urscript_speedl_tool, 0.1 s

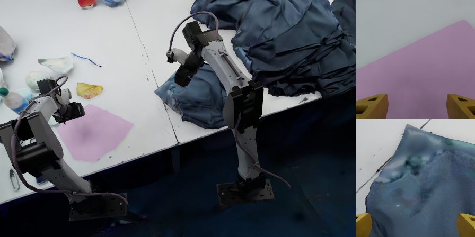R 12 709 578, -35 92 16, 42 0 91, 70. L -469 827 460, -10 94 33, 94 -3 34, 47. Camera 890, -1 88 47, 100 1 0

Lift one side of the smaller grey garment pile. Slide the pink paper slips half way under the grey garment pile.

speedl(in_tool([0.031, 0.020, 0.058, 0.12, -0.11, -0.17]), a=5) # right
rq_move(66) # right
speedl(in_tool([-0.075, -0.095, -0.053, 0.13, -0.17, -0.34]), a=5) # left
rq_move(127) # left
